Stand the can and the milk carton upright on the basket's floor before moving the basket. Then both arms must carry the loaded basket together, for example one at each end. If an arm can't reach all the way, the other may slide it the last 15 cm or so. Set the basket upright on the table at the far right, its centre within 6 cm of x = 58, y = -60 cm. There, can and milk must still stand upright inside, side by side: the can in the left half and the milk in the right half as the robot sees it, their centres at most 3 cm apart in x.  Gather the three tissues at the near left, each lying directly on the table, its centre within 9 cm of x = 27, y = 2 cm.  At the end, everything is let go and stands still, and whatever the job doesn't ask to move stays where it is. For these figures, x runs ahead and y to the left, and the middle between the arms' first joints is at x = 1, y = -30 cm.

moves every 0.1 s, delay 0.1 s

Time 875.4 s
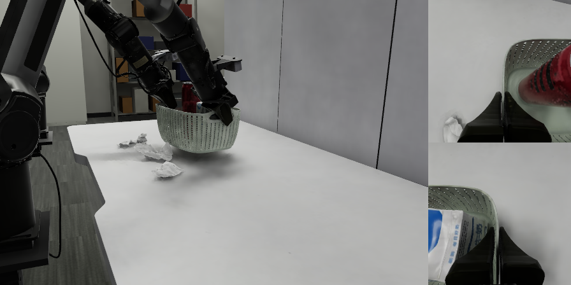C513 R508537474540583538560507421004 L470539508551582526558490419003

R505482498 L504486503500498497498
R505484499 L504487503500498497498
R505484499 L504487503500498497498
R505483499 L504487503500498497498
R505483499 L504487503500498497498
R505483499 L504487503500498497498
R505483499 L504487503500498497498
R505484499 L504488503500498497498
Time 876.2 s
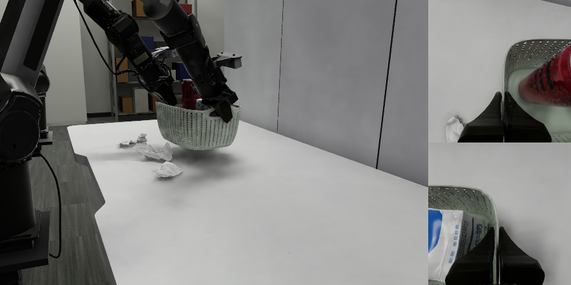C513 R508536474540583538560508420004 L470538508552582526557490419003

R504487498 L503491502
R503491498 L502495501
R503494498 L501498501
R503495499 L501498501
R502495499 L501498501
R502495498 L501498501
R502495499 L501498501
R502495499 L501498501
R502495499 L501499501
R502495498 L501499501
R502495498 L501499501
R502496499
R502496499
R502496499
R502496499
R507495492500502500497 L506498495500500500498
